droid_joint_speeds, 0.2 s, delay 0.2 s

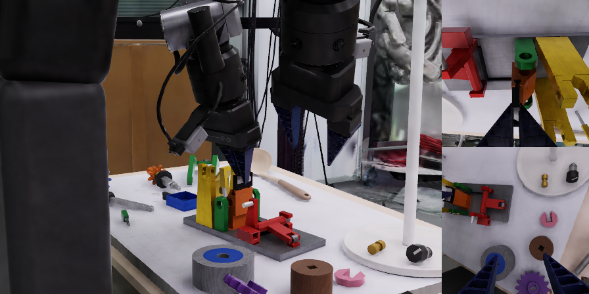R joints 6 -86 23 -136 -62 37 -63, 250 -227 203, 33 42 -84, 39 -87 -28, 55. L joints -82 22 -104 -104 46 72 140, 286 21 101, 25 6 -97, -21 98 0, 8. Camera -261 -909 385, 47 86 -21, 88 -48 0

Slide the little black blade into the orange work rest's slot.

[0.00, 0.00, 0.00, 0.00, 0.00, 0.00, 0.00, 0.46, 0.00, 0.00, 0.00, 0.02, 0.01, -0.01, 0.02, 0.76]
